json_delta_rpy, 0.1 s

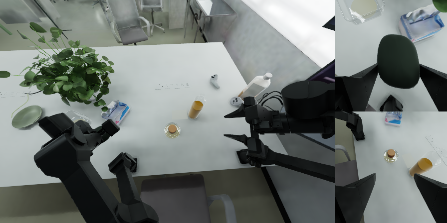R 107 -119 253, 24 63 -74, 95 -31 4, 71. L 123 409 150, 36 25 -90, 64 -76 4, 68. Camera -1 114 603, 46 -3 -88, -7 -100 0

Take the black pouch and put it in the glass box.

{"left": {"position": {"x": -1.0, "y": 0.3, "z": -0.1}, "rotation": {"roll": 0.1, "pitch": 0.2, "yaw": 0.6}, "grip": 0.71}}
